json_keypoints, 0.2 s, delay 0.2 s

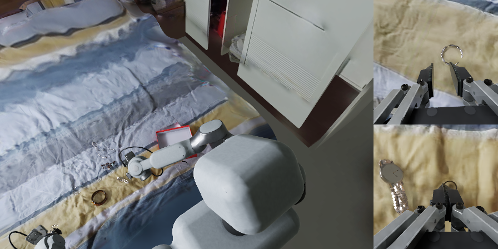R 535 127 18, 36 5 -93, 13 -99 0, 2. L 462 580 49, 48 21 -85, 41 -91 1, 23. Camera -45 176 1228, 47 -32 -82, -56 -83 0
{"right": {"points": [491.6, 121.5, 129.5, 533.6, 138.3, 17.7, 536.4, 116.1, 17.7]}, "left": {"points": [403.8, 554.6, 151.1, 470.5, 560.6, 49.2, 452.6, 599.9, 48.9]}}

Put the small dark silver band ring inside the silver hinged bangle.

{"right": {"points": [490.0, 107.0, 174.6, 532.6, 123.0, 63.1, 535.2, 103.1, 63.1]}, "left": {"points": [403.8, 554.6, 151.1, 470.2, 561.0, 49.1, 452.7, 599.4, 48.8]}}
